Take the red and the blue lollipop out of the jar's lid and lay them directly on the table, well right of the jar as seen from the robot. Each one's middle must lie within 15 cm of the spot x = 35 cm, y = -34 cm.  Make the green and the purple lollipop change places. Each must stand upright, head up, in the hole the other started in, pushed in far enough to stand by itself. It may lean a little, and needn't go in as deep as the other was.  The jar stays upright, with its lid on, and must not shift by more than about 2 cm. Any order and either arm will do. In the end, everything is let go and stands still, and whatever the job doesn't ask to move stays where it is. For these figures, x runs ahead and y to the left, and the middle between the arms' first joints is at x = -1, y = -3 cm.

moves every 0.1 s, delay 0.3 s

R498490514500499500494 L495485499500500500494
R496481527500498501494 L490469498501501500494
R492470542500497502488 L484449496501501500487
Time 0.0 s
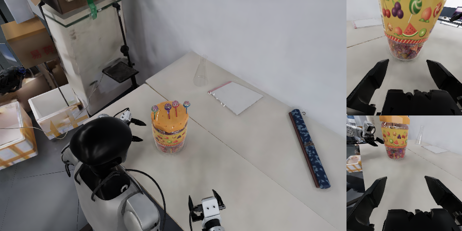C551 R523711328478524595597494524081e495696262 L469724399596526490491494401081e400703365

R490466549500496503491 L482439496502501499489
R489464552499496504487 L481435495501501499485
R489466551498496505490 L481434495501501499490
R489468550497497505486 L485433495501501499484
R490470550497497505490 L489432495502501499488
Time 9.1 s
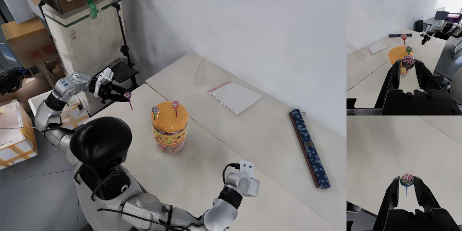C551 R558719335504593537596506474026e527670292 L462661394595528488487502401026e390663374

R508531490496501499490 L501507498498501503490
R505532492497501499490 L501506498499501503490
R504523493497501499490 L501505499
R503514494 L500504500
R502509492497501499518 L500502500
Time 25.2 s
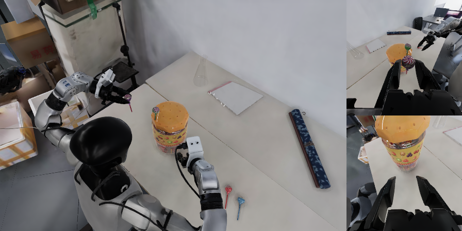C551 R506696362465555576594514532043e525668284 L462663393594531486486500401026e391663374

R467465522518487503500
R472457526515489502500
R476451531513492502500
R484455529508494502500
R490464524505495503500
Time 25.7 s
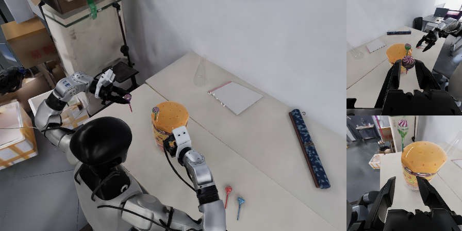C551 R492683371449534579585506553043e526672292 L462663393594531486486500401026e391663374

R497480514502498503500
R499492506
hold
R498498500
R498498500
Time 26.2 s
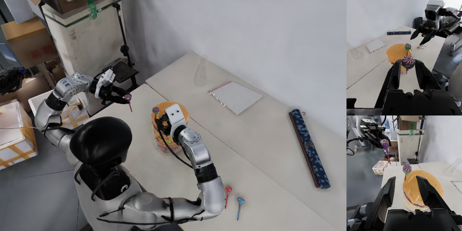C551 R486667381442524578580501560043e527668306 L462663393594531486486500401026e391663374

R498498500
R499498500
R499498500
R500498500
hold
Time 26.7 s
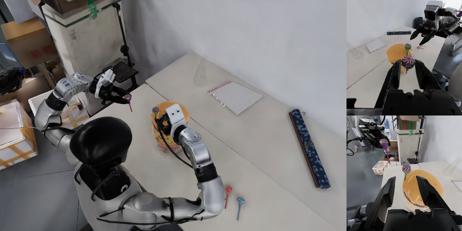C551 R486667382442524578580501560043e527668306 L462663393594531486486500401026e391663374

hold
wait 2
R495503508
R491505515
R493506516
R496505514
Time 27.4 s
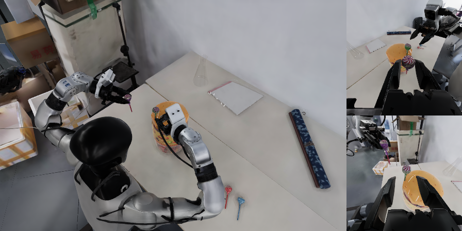C551 R486667382441523578580502560043e526668307 L462663393594531486486500401026e391663374

R496504513
R494504512
R497502508
R498502506
R497501506
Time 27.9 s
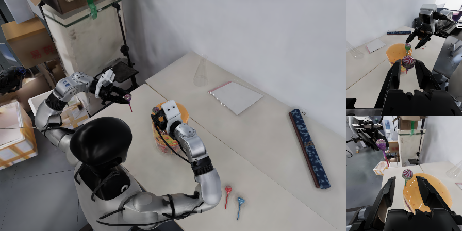C551 R482669388440523577579503561043e525669313 L462663393594531486486500401026e391663374

R495501507
R495501507
R497501506
R498500505
R499500504
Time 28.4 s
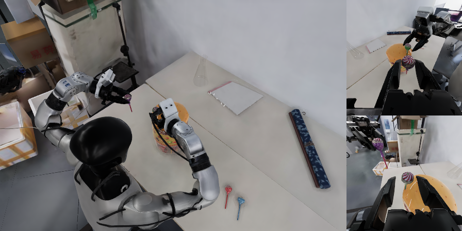C551 R480670390441524577580503560043e524670315 L462663393594531486486500401026e391663374

R499500503501500499460
R499499501501500499460
R499499501501500499472
R499499501501500499475
R499499501501500499475
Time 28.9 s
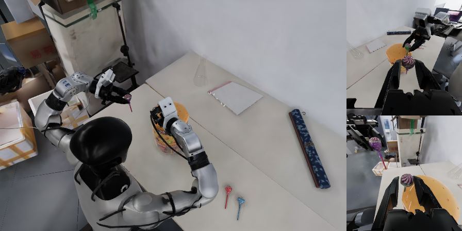C551 R479671392441524577580503560027e523670317 L462663393594531486486500401026e391663374

R499499500501500499475
hold
hold
hold
hold
